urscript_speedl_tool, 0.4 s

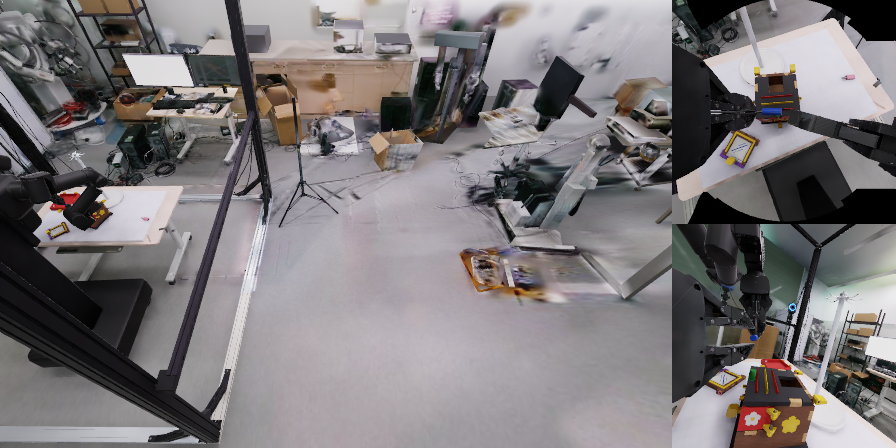R -1723 1489 1487, -79 6 61, 19 97 16, 31. L -1805 1487 1528, 19 97 16, -35 22 -91, 5. Camera 1713, 0 74 67, 100 0 0

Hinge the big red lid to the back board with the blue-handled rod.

speedl(in_tool([0.000, -0.003, 0.051, -0.02, -0.03, 0.00]), a=5) # right
rq_move(183) # right
speedl(in_tool([0.001, 0.001, 0.001, 0.00, 0.00, 0.00]), a=5) # left
rq_move(255) # left
